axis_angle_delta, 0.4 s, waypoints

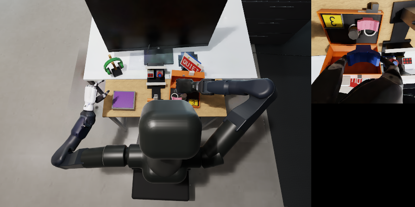R 384 -126 184, 35 -1 -94, 7 100 1, 65, tips 17 79 174, 18 157 187, 0 92 117, -19 97 119, -36 103 117. L 387 323 246, 66 -70 -28, 59 25 77, 59, tips -5 83 166, -4 157 177, 10 97 113, 24 100 112, 41 104 109. Camera -16 19 1138, 31 1 -95, 0 -100 -1

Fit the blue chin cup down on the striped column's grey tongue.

right position: -2.4 10.6 4.8; rotation: -0.09 0.53 0.84 2.9; gripper: 2.1; thumb: 0.0 0.0 0.0; index: 0.0 0.0 0.0
left position: 0.0 0.0 0.0; rotation: 0.94 -0.21 -0.26 0.1; gripper: 6.3; thumb: 0.0 0.1 0.0; index: 0.0 -0.1 0.0; little: 0.0 0.0 0.0
